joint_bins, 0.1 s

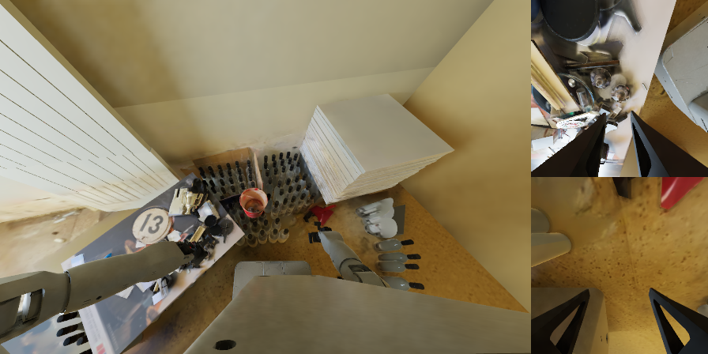R joints -5 -8 3 29 -2 -34 8, 323 -319 -153, 0 1 -100, 0 -100 -1, 89. L joints 23 69 -91 -97 59 34 -11, 215 402 81, 0 1 -100, -64 -77 -1, 35. Torso joints -382. Base. Camera 162 62 1003, 51 -1 -86, -1 -100 1

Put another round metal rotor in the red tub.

128 128 128 128 128 128 128 253 127 125 127 131 128 127 129 103 128 128 128 128
